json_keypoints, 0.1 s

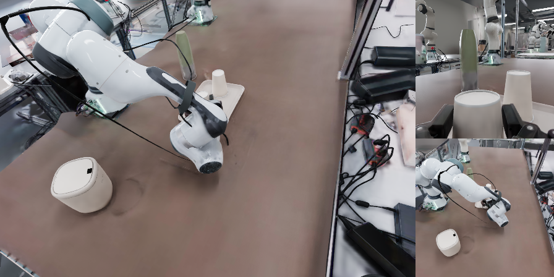R 454 83 87, -50 86 -5, 87 50 0, 57. Camera 841 -537 651, -36 56 -75, 90 41 -12
{"arm": {"points": [513.9, -20.5, 93.1, 420.5, 63.8, 87.0, 487.3, 102.5, 86.9]}}

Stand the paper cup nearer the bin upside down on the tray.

{"arm": {"points": [514.3, -25.7, 84.0, 421.3, 59.1, 78.0, 487.8, 97.3, 77.7]}}
